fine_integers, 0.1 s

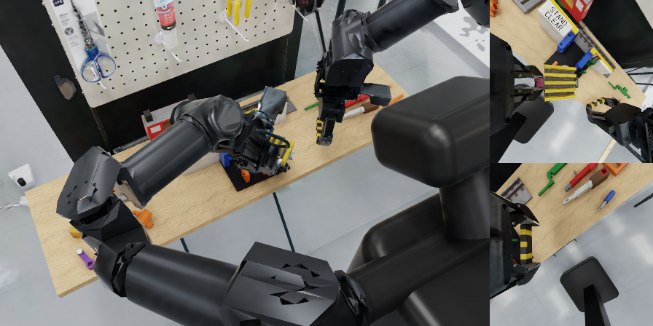R 455 -163 199, -3 8 -100, -84 53 7, 78. L 393 45 258, 20 -30 -93, -76 -65 5, 20. Camera -75 335 1080, 50 -26 -83, -45 -89 0
45493,-16308,19886,-15071,27418,1382,7760,39258,4490,25821,26547,-12038,4580,2003

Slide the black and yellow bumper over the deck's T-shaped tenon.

45712,-14579,21209,-17289,26070,1475,3716,39254,4481,25835,26545,-12014,4568,0
